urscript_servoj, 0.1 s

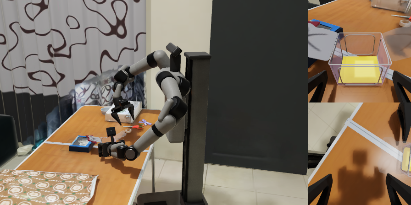R joints -54 31 -57 -133 21 67 -63, 313 95 132, -33 43 -84, 93 29 -22, 74. L joints -31 78 -60 -96 51 -37 -58, 413 200 40, 15 -94 -30, -99 -15 0, 88. Torso joints 509. Base. Camera 439 1741 838, -15 -93 -34, -99 16 0
servoj([-0.9411, 0.5400, -0.9991, -2.3220, 0.3722, 1.1768, -1.0959]) # right
rq_move(46) # right
servoj([-0.5343, 1.3684, -1.0508, -1.6714, 0.8919, -0.6378, -1.0058]) # left
rq_move(5) # left
set_torso([0.509])
set_base([0.000, 0.000, 0.0000])

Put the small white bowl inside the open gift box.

servoj([-0.9724, 0.6554, -0.9943, -2.3761, 0.3735, 1.1688, -1.1307]) # right
rq_move(62) # right
servoj([-0.5231, 1.4201, -1.0283, -1.6308, 0.9621, -0.6834, -1.1044]) # left
rq_move(0) # left
set_base([0.000, 0.000, -0.0001])
